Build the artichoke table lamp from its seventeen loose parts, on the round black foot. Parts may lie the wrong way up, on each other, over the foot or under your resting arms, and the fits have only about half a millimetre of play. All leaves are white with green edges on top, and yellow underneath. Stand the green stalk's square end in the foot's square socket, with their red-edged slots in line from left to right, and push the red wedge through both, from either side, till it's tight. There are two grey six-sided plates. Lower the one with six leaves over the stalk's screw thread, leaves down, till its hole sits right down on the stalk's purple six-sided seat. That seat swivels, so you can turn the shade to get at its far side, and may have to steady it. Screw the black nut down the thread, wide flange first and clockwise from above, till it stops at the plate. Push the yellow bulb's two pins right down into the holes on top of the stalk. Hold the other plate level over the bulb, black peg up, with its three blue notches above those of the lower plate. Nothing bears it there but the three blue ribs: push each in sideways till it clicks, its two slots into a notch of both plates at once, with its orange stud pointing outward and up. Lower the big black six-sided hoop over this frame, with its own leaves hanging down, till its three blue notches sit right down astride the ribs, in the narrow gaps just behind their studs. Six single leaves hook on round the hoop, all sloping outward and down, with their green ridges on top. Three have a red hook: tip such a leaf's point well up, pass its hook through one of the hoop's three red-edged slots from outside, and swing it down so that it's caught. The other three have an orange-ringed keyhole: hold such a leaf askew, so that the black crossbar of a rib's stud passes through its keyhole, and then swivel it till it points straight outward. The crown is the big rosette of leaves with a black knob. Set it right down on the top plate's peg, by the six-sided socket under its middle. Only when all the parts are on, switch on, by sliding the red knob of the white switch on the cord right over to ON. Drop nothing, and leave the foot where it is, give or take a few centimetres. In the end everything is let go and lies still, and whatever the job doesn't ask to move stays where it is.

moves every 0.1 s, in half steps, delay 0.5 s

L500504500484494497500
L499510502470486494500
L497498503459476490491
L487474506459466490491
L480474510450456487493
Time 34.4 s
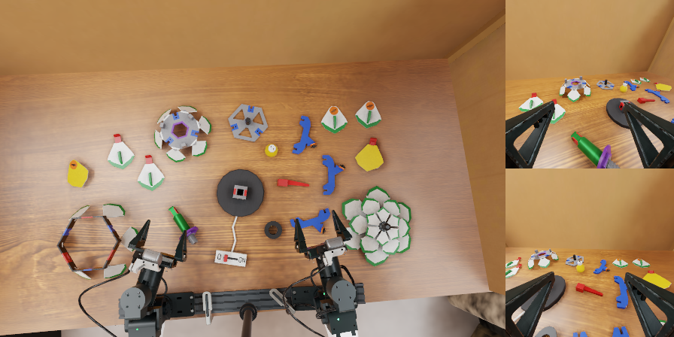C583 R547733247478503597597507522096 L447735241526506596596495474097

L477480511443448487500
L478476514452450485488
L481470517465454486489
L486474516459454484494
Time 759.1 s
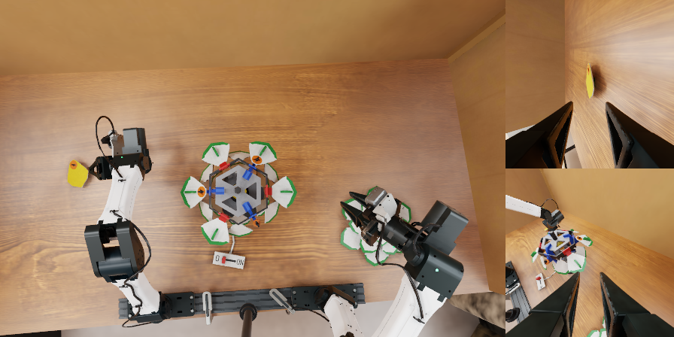C583 R558696258434549557570511571027 L385763281414550498549585516045

L489500490492498510500
L490502492493498508500
L494502494494500506500
L497500497
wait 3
L479508499499498502500
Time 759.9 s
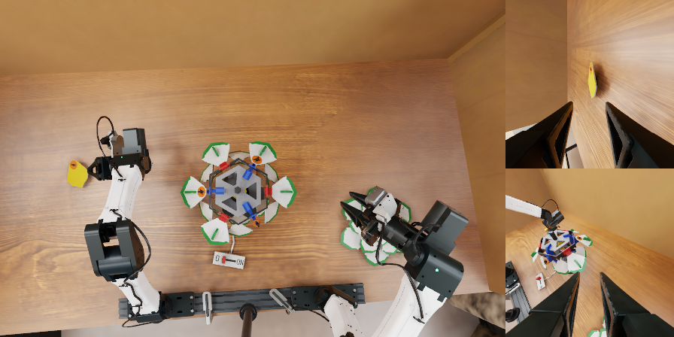C583 R558696258434549557570511571027 L384763280412547497546587514045

L461518497499498504500
L449526493
L453526490492498504500
L468520493491500501500
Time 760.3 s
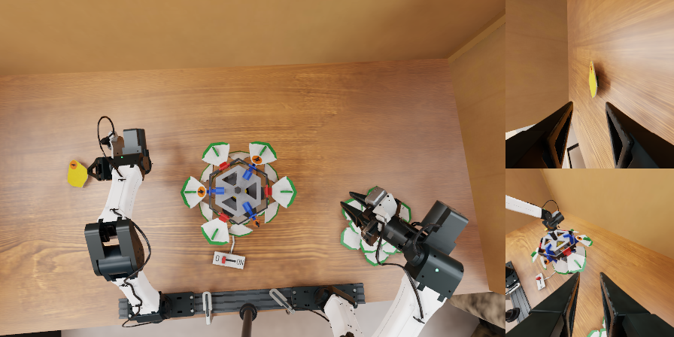C583 R558696258434549557570511571027 L384763280412547496546588513045

L478516497492502499500
L483516500494504498500
L485514499
L486516497495502496500
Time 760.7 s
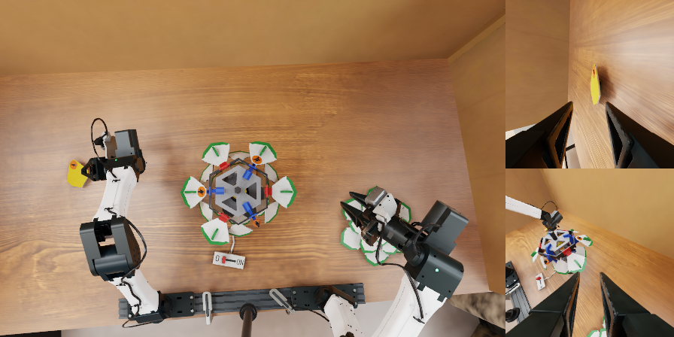C583 R558696258434549557570511571027 L376766280411545495544588517045

L488516498
L487516502
L489516502
L495514502
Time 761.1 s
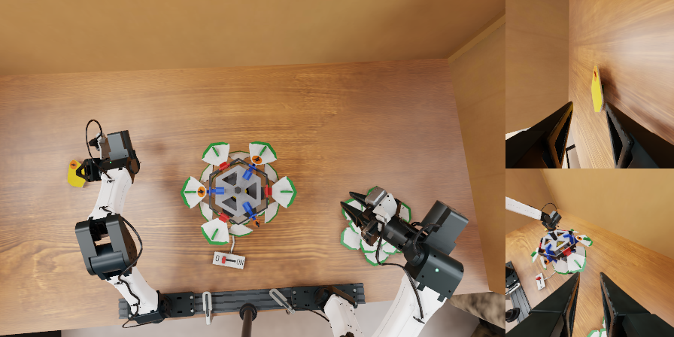C583 R558696258434549557570511571027 L372767280410544495543589515045

L501512503
L504508501
L504506499501504496500
L504506499
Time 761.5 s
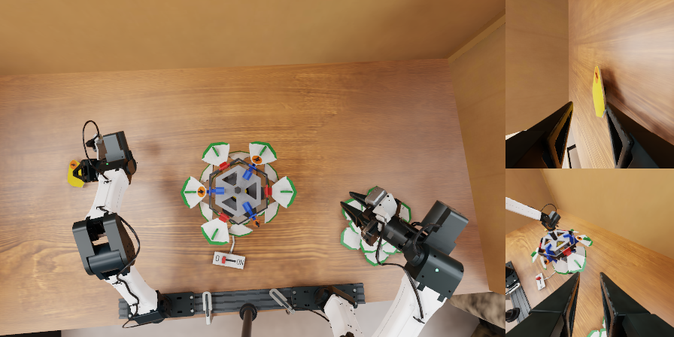C583 R558696258434549557570511571027 L370768279410543494542589515045

L504502501
L502496505
L502494507
L502494507
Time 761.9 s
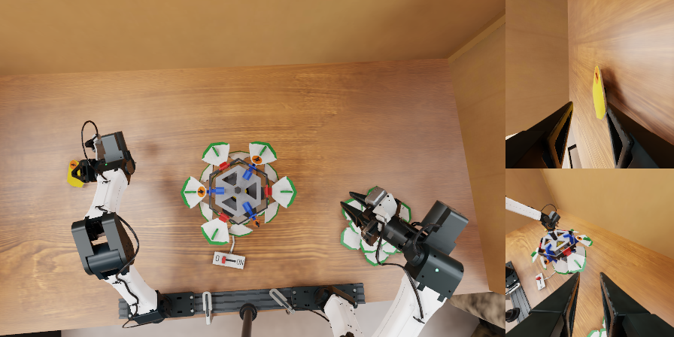C583 R558696258434549557570511571027 L369769279410543494542590514045

L502494507
L502494507
L502494507
L502494507
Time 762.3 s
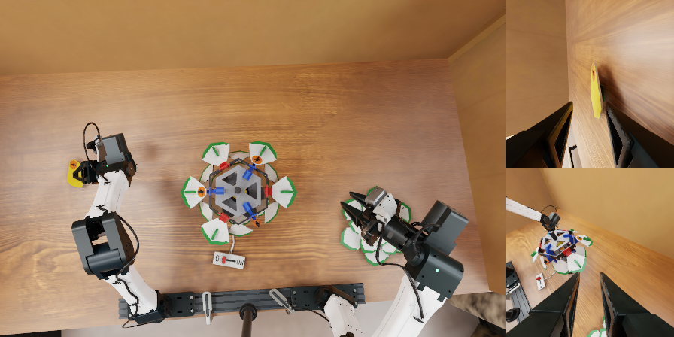C583 R558696258434549557570511571027 L370770278410543494543590512045

L502492505
L501492504
L499490504
L499488502
L499488502
L499488502
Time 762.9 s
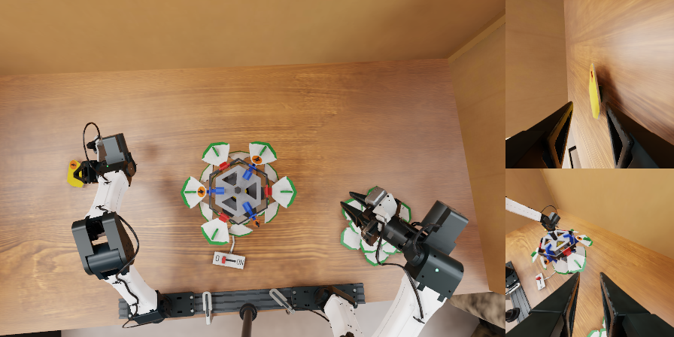C583 R558696258434549557570511571027 L370771278411545495544589512045

L499488502
L499488502
L499488502
L499488502
L499488502
L499490502
L499490502
L500496500
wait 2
L500498500499500502493
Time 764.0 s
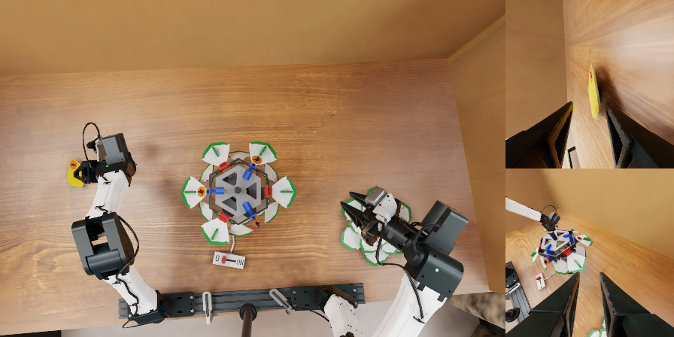C583 R558696258434549557570511571027 L370770279411545495544589513045

L500498500499500502493
L500498500500500500486
L500498500500500500489
L500498500500500500494
hold
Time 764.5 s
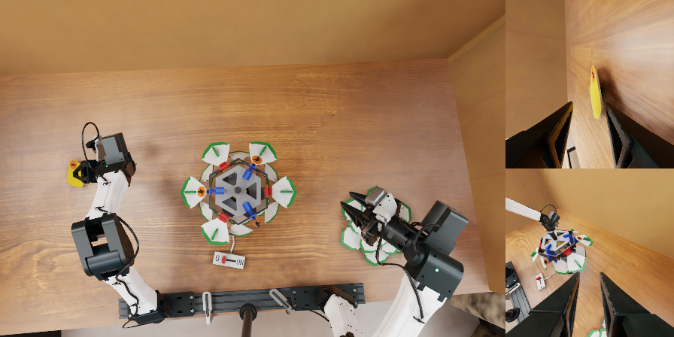C583 R558696258434549557570511571027 L370770279411545496544589513042

hold
hold
L500498500500500500490
L500498500499500502490
